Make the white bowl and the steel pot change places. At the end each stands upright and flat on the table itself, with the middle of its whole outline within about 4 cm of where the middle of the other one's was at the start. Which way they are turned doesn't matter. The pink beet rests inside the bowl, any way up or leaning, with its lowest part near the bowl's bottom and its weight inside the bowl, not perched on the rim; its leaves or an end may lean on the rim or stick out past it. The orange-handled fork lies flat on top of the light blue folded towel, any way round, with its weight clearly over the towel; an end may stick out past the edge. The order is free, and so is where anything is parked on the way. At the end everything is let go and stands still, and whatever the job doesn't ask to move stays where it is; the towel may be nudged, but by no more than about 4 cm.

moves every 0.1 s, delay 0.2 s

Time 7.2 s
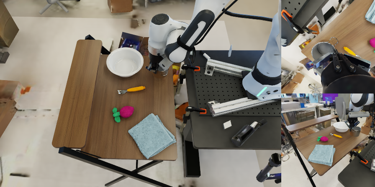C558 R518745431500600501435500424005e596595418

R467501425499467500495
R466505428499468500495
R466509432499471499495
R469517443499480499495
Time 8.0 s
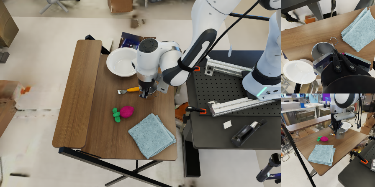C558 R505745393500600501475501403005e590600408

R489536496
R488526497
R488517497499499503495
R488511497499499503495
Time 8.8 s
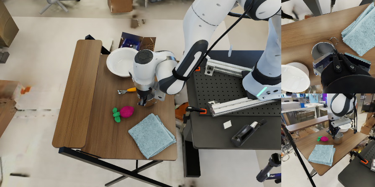C558 R503754392502600501477501403007e584607407

R495508498499500501528
R497506499499500501520
R499503499499500500511
hold
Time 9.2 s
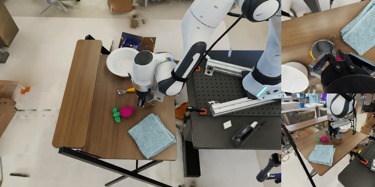C558 R502756391500600500477500403042e583608407

R500498500
R501497500
R501498500
R502498500
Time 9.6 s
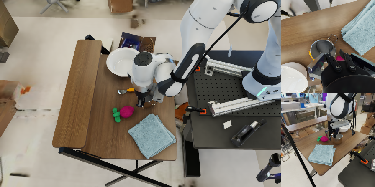C558 R501756391500600500477500403045e582609407

R502498500
R502498499
R502498498
R503498498
R502498498
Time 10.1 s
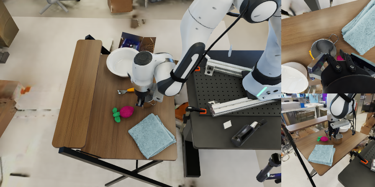C558 R501756391500600500477500403045e582609407

R502498499
R502498500
R502498501
R502498501
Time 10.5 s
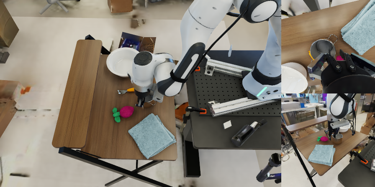C558 R501756391500600499477499403045e582609407

R502499501
R503499500
R503500500
R502500500
R502500500
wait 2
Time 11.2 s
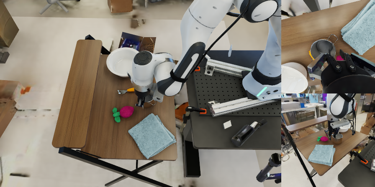C558 R502756391500600500477500403045e583608407

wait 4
R500489500
R500477500
R499464507
R498455514
R496459536496500501500
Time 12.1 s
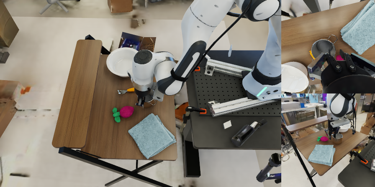C558 R501752391500600500477500403045e585606408

R494467556493501502500
R493480573490501502500
R491490582488501503500
R490496582486502503500
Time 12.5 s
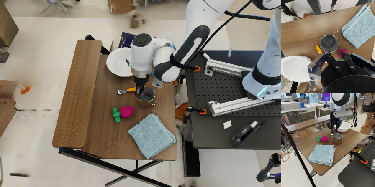C558 R499740407498600492476492403045e590600417

R487498578485502504500
R483498575484502505500
R478498574483502505500
R475501574482502506500
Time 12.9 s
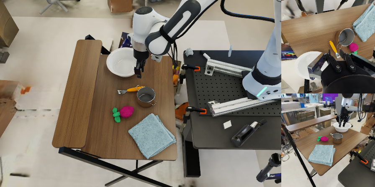C558 R498737433494597477473477406045e592601431

R473504576482502506500
R472506578483502506500
R471507579483502506500
R470510576485502505500
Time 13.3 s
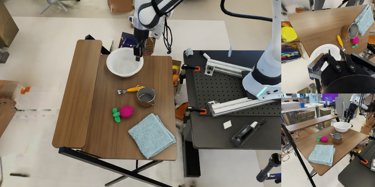C558 R496734453490592463473462412045e593605443

R470513573487502505500
R472520562490502504500
R475526553492502503500
R479531536494501502500
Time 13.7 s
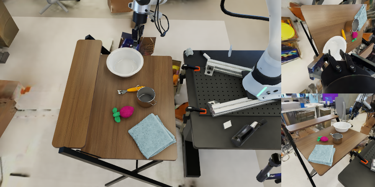C558 R492733475485586451474449418045e592615455

R483532523496501501500
R486527514
R489520509
R491514507
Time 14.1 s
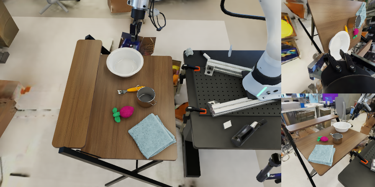C558 R489738482483583447474444421045e590624461

R494511507
R495511507
R497511506
R498510505
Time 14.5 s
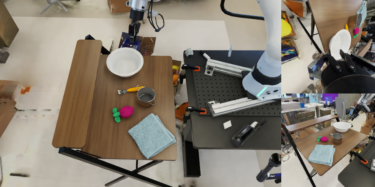C558 R487739483483583446475443421045e589628462

R500507503
R501503502
R501500501
R502498501
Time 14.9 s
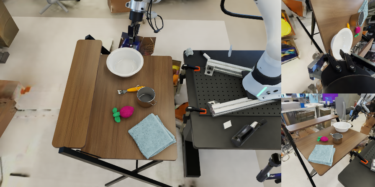C558 R486742484482582446474443422045e588630463

R502498501
R503499500
R503499500
R503499500
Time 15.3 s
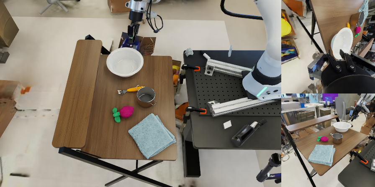C558 R486742484482582446474443422045e588631463

R503499500
R502498500
R502498499
R502498499
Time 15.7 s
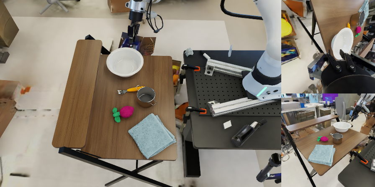C558 R486742484483583447474444421045e587631463

R502498499
R502499499
R502500499
R502500499
R502501499
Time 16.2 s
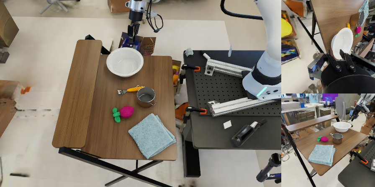C558 R486742484483583447474444421045e588630463

hold
hold
hold
hold
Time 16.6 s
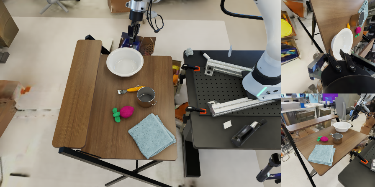C558 R487742484483583446474444421045e587630462

hold
R496511493
R494522485
R491535477
R486544472
R485542476
R485536481500501503500
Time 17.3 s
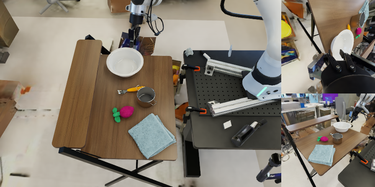C558 R487748478485583447474445421045e586631462

R487523491499502503500
R488513498499502503500
R489506501499502504500
R488504502499502504500
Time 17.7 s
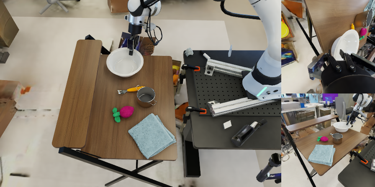C558 R487756473486584447474445420045e584634460

R489504502499502504460
R489504502499502504460
R490504501498502503460
R492504500498501503468
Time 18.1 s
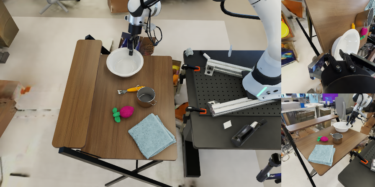C558 R486756474485584448473446420033e584635460

R494503500499500502477
R496502501499500502486
R498502501500499501488
R499502501500499500488
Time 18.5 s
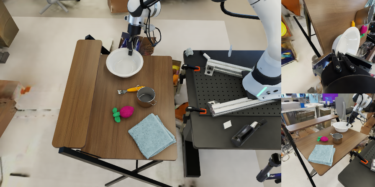C558 R484756474483583446473444422013e584636461

R500502500501499500488
R501502500
R502502500
R502502500
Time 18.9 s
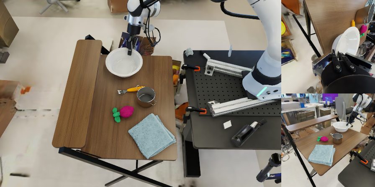C558 R483756474482582446474443422012e584636461

R502502500
R502491500
R502480500
R502472500
R503465500
R504468499
R507473497
R509479495499500497490
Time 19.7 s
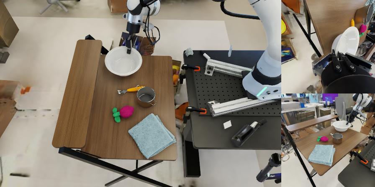C558 R481752475480583448476444421012e584635461

R511483493498500497490
R511485493498500496490
R511484493498500496490
R509485495499501497490
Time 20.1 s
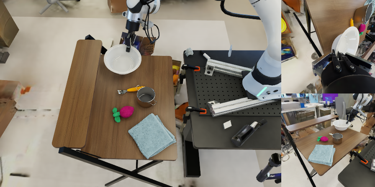C558 R482751475481583447476444421012e584633460

R507487498
R506492500
R504497500
R501502500
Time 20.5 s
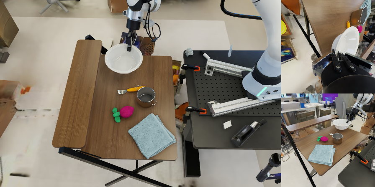C558 R483747474482583447474444421012e585631460

R499504500
R497503500
R496502501
R496502502
